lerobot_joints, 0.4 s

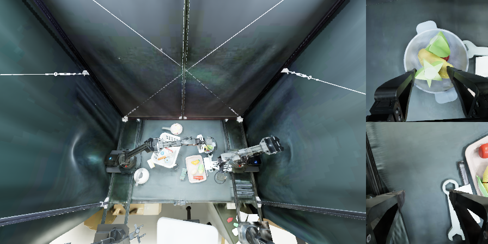R joints 10 -25 48 18 67 -72, -98 -280 131, -28 -6 -96, 23 97 -12, 56. L joints 12 49 -35 1 39 7, 129 -196 63, 11 -59 -80, -99 -7 -8, 52. Camera -231 25 1269, 44 -2 -90, -1 -100 2
{"right_j1.pos": 10.3, "right_j2.pos": -24.9, "right_j3.pos": 47.7, "right_j4.pos": 18.0, "right_j5.pos": 67.0, "right_j6.pos": -71.6, "right_grip.pos": 93, "left_j1.pos": 11.7, "left_j2.pos": 49.0, "left_j3.pos": -34.8, "left_j4.pos": 0.8, "left_j5.pos": 38.8, "left_j6.pos": 7.1, "left_grip.pos": 86}

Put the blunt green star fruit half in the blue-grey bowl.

{"right_j1.pos": 10.3, "right_j2.pos": -24.9, "right_j3.pos": 47.7, "right_j4.pos": 18.0, "right_j5.pos": 67.0, "right_j6.pos": -71.6, "right_grip.pos": 93, "left_j1.pos": 11.6, "left_j2.pos": 48.6, "left_j3.pos": -34.6, "left_j4.pos": 1.0, "left_j5.pos": 39.0, "left_j6.pos": 7.0, "left_grip.pos": 88}
